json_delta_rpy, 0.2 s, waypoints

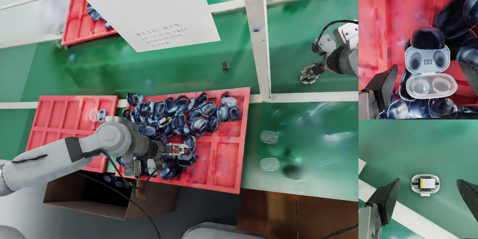R 700 -313 95, 40 23 -89, 50 -87 0, 70. L 397 112 84, 7 -27 -96, -10 95 -28, 73. Camera 304 -200 861, 25 38 -89, 11 -93 -36

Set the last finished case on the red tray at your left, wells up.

{"right": {"position": {"x": 0.0, "y": 0.1, "z": 0.0}, "rotation": {"roll": 0.0, "pitch": 0.1, "yaw": 0.0}}, "left": {"position": {"x": -2.0, "y": -6.5, "z": -19.1}, "rotation": {"roll": 0.2, "pitch": 0.4, "yaw": -0.1}, "grip": 0.74}}
